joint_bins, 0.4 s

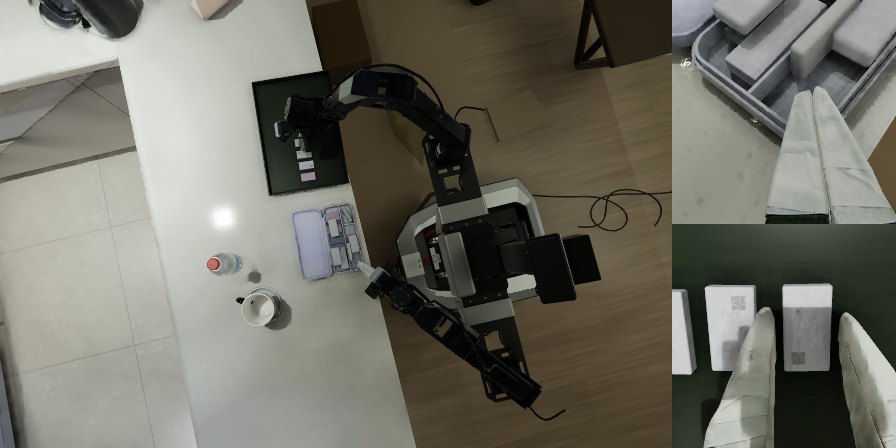R joints -21 126 -63 2 7 -16, 406 -462 16, 38 -3 -92, -7 -100 0, 29. L joints -51 147 -41 -83 0 3, 315 -58 21, 57 -72 -40, -79 -62 0, 0. Camera 389 -92 1234, -2 -9 -100, -97 23 0

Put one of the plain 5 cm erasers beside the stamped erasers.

129 124 122 138 126 132 68 128 128 128 129 128 128 0
